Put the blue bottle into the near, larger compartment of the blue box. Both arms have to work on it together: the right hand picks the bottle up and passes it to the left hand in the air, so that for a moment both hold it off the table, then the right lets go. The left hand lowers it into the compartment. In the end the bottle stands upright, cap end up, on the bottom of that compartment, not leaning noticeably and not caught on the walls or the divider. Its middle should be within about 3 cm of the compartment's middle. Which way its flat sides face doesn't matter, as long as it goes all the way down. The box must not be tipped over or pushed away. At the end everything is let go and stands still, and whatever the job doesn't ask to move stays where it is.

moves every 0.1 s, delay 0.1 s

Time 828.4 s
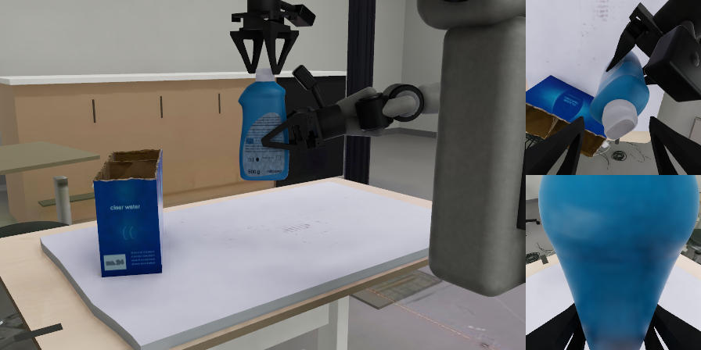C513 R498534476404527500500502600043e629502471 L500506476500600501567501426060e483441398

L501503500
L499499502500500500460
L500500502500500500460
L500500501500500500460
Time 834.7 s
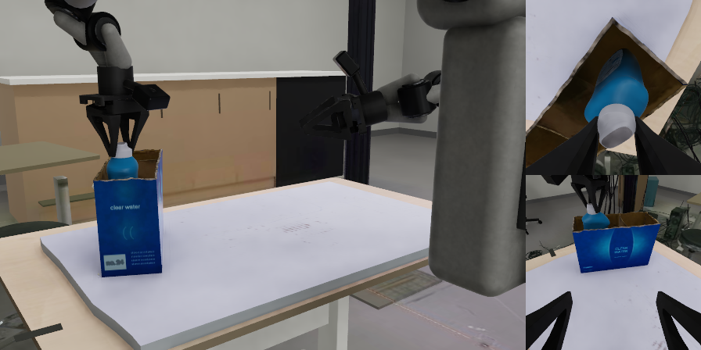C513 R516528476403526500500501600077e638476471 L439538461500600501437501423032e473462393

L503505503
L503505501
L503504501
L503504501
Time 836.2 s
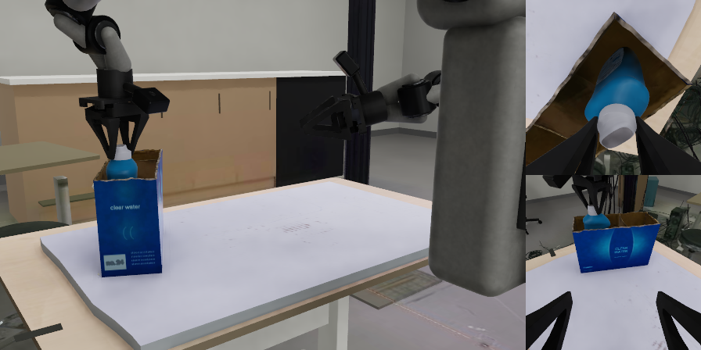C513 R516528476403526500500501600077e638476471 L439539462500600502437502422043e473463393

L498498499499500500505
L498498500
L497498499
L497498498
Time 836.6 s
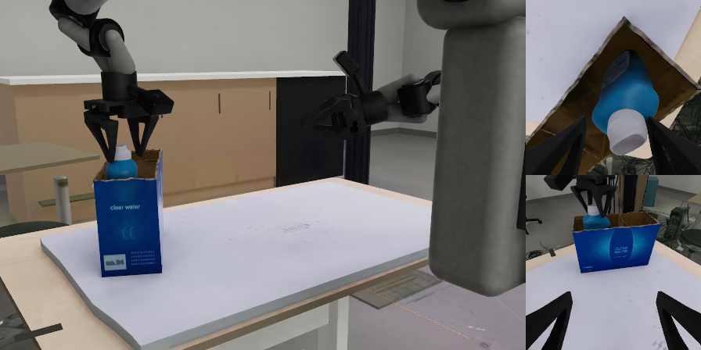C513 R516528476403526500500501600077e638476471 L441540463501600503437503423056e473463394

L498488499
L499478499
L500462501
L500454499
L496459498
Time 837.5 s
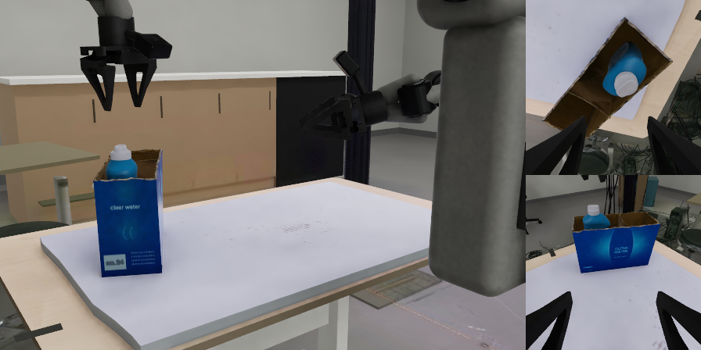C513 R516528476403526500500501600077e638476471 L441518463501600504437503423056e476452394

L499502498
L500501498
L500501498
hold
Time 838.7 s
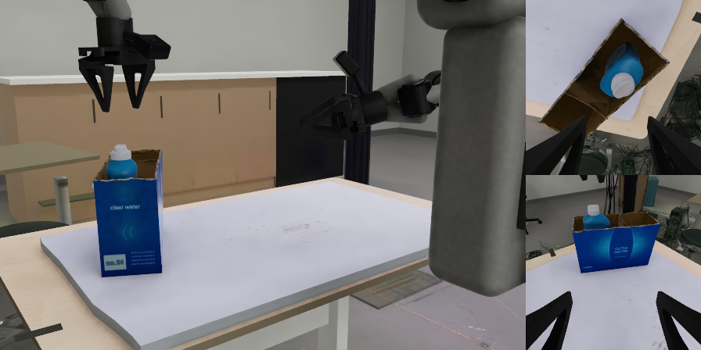C513 R516528476403526500500501600077e638476471 L440519463500600503437502422056e476452394

hold
hold
hold
hold
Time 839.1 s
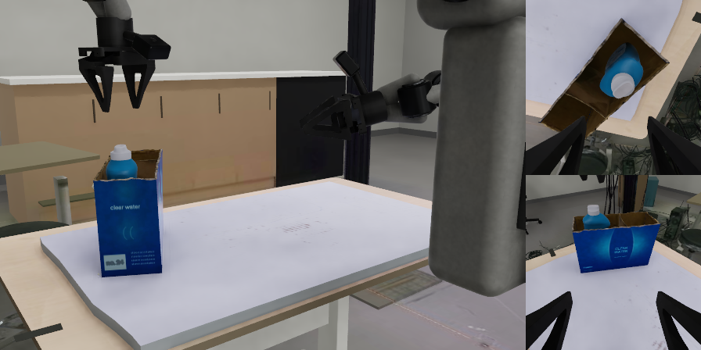C513 R516528476403526500500501600077e638476471 L440519463500600503437502422056e476452394

done
